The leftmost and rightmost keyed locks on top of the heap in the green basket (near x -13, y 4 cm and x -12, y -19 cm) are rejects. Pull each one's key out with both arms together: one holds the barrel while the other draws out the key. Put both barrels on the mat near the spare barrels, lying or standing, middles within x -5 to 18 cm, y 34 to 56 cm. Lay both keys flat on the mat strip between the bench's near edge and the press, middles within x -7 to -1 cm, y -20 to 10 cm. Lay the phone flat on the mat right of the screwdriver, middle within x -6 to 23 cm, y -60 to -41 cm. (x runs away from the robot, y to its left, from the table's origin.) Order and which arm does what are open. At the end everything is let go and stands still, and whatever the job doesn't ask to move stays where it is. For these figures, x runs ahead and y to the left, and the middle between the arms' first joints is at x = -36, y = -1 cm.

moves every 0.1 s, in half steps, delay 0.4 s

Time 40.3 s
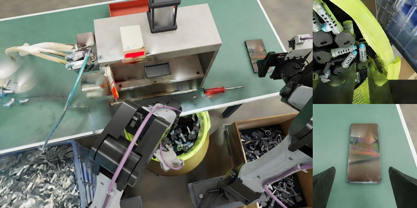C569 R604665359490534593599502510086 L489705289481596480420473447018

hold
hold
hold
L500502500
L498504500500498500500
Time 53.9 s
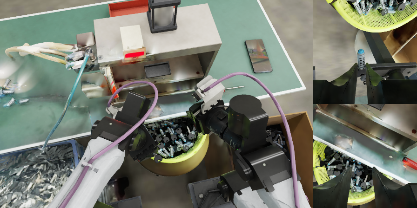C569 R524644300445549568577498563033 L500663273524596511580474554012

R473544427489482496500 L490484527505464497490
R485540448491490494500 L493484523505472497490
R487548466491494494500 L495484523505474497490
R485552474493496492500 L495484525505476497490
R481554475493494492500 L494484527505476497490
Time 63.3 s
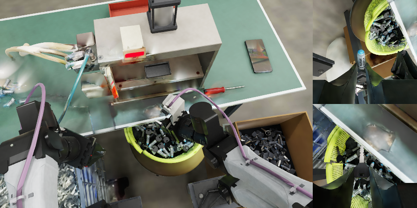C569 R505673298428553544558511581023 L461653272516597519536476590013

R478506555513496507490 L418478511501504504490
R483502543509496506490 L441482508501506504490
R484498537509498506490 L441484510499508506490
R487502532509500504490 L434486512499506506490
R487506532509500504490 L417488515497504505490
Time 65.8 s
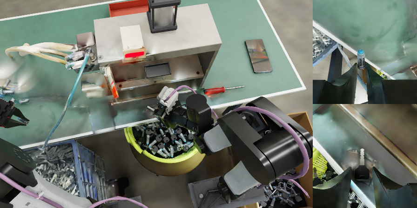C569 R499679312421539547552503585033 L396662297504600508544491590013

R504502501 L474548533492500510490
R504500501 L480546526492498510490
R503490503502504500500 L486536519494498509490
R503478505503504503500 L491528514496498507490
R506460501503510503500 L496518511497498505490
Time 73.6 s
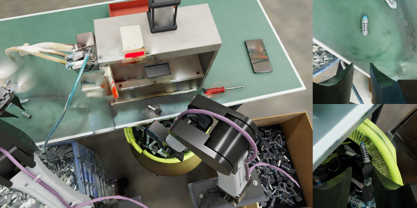C569 R538700305553553566581492441032 L389664304494600500547503588025

R519514488491504492500
R519514490493504494500
R516514491493502494500
R517514489495502497500
R519514488493504494500
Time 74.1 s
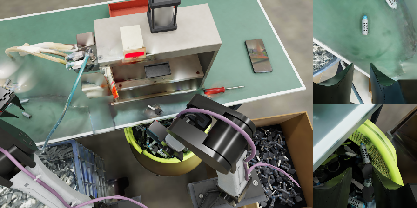C569 R538700305554552566580491441032 L389664304494600500547503588025

R519514488493504494500
R517512489493502496500
R515512489495504497500
R517512487493504496500
R515512489494504499500
R515512489494502499500
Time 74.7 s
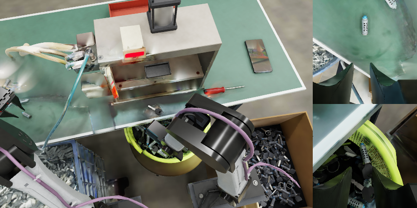C569 R538700305555552566580490441032 L389664304494600500547503588025

R515512489494502499500
R517512487493502496500
R517512489495502497500
R514510491495502497500
R511508494
R507504497498502500500
R504500501
R502496502500500500500
R502492502
R500486502
R500484498498500498500
R497482497
R493484496498498500500
R489486494498498502500
R487492493498498502500
R486496497497498503500
R484500501
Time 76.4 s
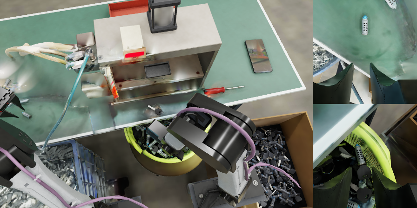C569 R540700305557551564579486441032 L389664304494600500547503588025

R486502499497498503500
R486504499
R488504497
R491506496
R493506494
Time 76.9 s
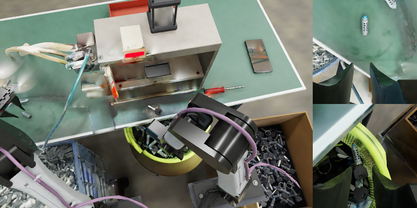C569 R541699304559551563579483441032 L389664304494600500547503588025

R493506494
R493506494
R493506494
R493504494
R495504497
R495502497
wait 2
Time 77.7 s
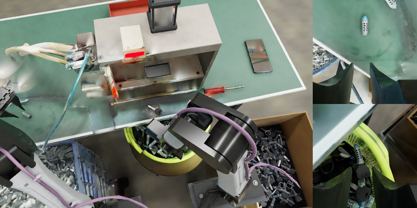C569 R540699304558552563579484441032 L389664304494600500547503588025

hold
hold
hold
R502500500500502498500
R502502498
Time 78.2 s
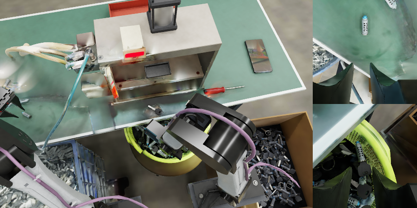C569 R539699304557553563579483442032 L389664304494600500547503588026

hold
R502502500
R502504500500500498500
R504506501
R502506502498502498500
R501506504
R499508506498502498500
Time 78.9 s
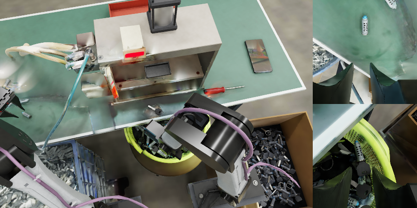C569 R540700303558553562579482441032 L389664304494600500547503588026

R503508503
R503508503
R503508503
R503504505
R503502505
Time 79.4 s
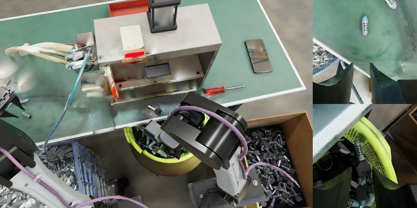C569 R540701303559552561578480441032 L389664304494600500547503588026

R501502504
R501502504
R501502504
hold
hold
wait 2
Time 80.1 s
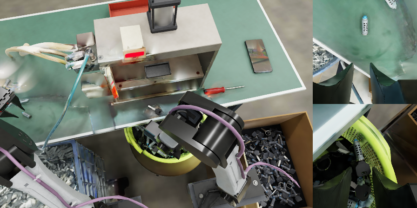C569 R540702303560552561578479442032 L389664304494600500547503588026

hold
hold
hold
hold
hold
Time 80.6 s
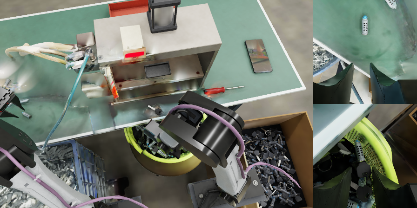C569 R540702304560552561578479442032 L389664304494600500547503588026

hold
hold
R501502496498500498494
R500502498498500498494
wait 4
R498502498500502502492
R498500498500502502492
R498500500500500502476
R498500500500500502476
R498500500500500502477
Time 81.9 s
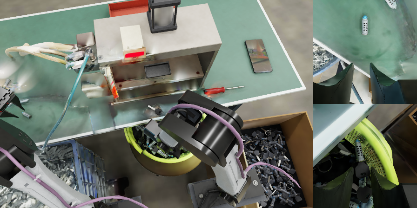C569 R540702304560552561578478442026 L389664304494600500547503588026

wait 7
R498496498
R498492498502500502490
R493484496505498507490
R491476496506496509490
R486468487508488510490
R485462483513480507490
R480458471513470505490
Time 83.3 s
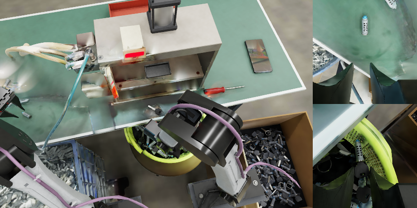C569 R540702304560552561578478441024 L389664304494600500547503588026

R473456465515462505490
R472454461516458503490
R470454459516456503490
R472452467514456501490 L502498498
R471450473513456499490 L505496495
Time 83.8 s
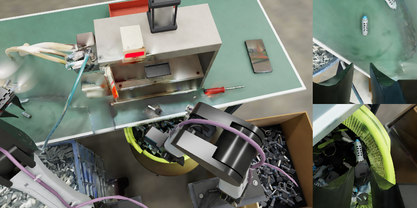C569 R536698298548557566585487449024 L389664304494600500547503588026

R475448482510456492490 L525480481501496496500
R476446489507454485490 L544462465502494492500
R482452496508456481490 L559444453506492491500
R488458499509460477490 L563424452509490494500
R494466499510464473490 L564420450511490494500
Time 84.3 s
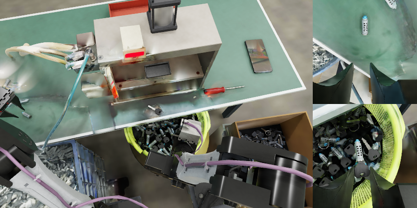C569 R526691290521558579597498476024 L389664304495600500547503588026

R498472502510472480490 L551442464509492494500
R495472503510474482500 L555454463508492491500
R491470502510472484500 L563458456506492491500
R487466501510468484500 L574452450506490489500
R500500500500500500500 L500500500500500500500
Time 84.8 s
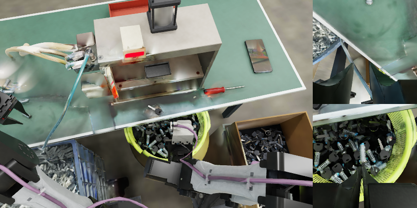C569 R520684287503558581600494501001 L399656296500600501543499590026

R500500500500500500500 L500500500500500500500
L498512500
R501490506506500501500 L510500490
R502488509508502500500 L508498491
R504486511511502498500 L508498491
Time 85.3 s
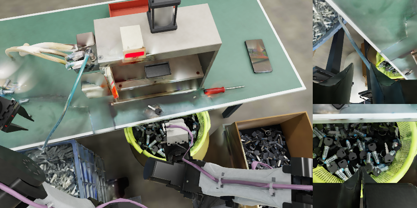C569 R516681286494559580599492514000 L407650291504600503540495591026

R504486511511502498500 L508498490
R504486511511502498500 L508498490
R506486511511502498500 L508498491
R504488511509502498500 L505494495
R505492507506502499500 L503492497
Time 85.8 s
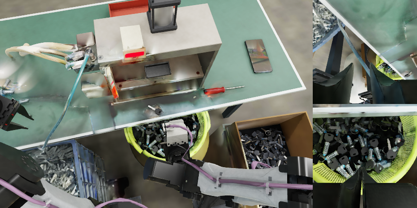C569 R516682285493562578599493514000 L406651292505600503540495591026

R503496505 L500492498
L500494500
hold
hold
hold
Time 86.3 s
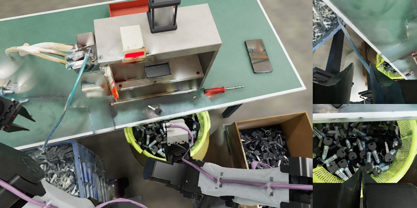C569 R516680286494559581599492513000 L407652291505600502540496591026

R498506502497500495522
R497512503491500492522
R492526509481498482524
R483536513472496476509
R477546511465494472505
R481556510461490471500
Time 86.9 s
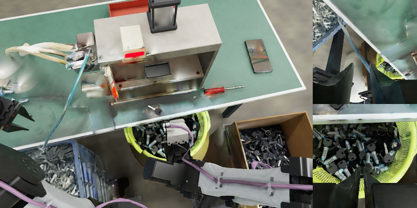C569 R517680287495558581599491513013 L407651291505600503540496591026

R489558506462490476500
R494554501465490480500
R493544496470492485500
R493538496479494491500
R491532496484496497500
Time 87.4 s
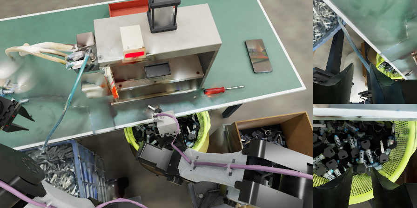C569 R517688290508570571595474514029 L407651291505600503540496591026

R495528495488498497500
R495522495490498500500
R497520497490498500500
R499522496490500498500
R501522494491500496500
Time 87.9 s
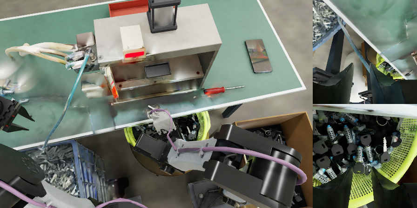C569 R519695290514577562592466521029 L407651291505600503540496591026

R499520494492500498500
R495516497494500501500
R495514495494502501500
R497512495492502500500
R495510497494502501500
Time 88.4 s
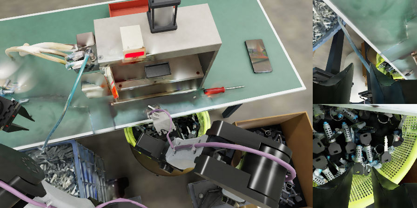C569 R520698290516578560591464522029 L407651291505600503540496591026

R495510497493502503500
R493508496493500503500
R495506497
R494504499
R496502499
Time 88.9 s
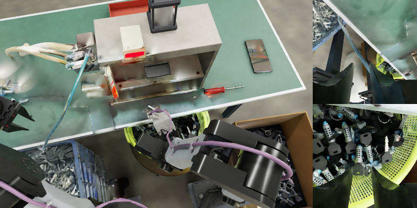C569 R520699290516578560591464522029 L407651291505600503540496591026

hold
hold
hold
hold
R500502500500500498500
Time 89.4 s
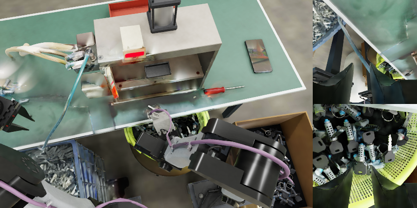C569 R519700290516580558591466523029 L407651291505600503540496591026

R500504500
R500508498501500494500
R501512496502500490500
R501514496503500488500
R503512495503502488500
R505506495504502489500
R505504497506502491500
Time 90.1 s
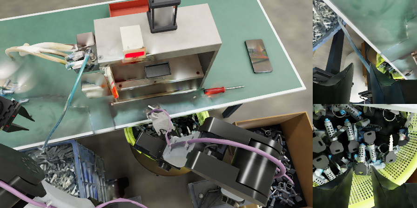C569 R519701290517581557590464524029 L407651291505600503541496591026

R507502497506502493500
R509502498503500495500
R509502498503500495500
R511504496502500492500
R513506497502500490500
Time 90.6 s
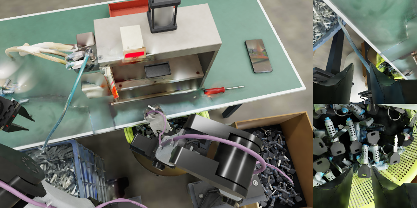C569 R519704289521580556589460524029 L407651291505600503541496591026

R511504498502502492500
R511504498502502492500
R511504498504502493500
R513506499504502493500
R515504499502502492500
